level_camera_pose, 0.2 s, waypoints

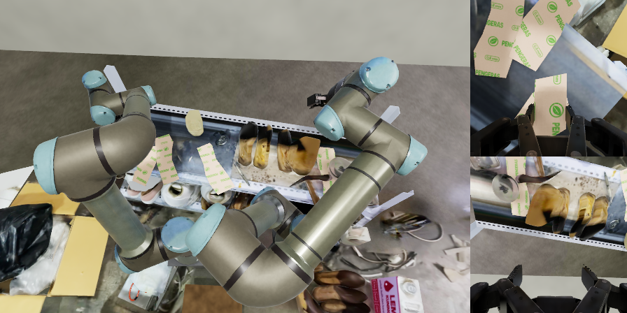R 312 657 555, -1 88 47, -100 0 -1, 88. L -491 972 669, 0 100 0, -88 0 -48, 49. Camera 1605, 1 88 48, 100 -2 0
R578664389499588547400500499088 L377743417500600500412500452049

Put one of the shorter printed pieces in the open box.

L376740399500600500410500456039
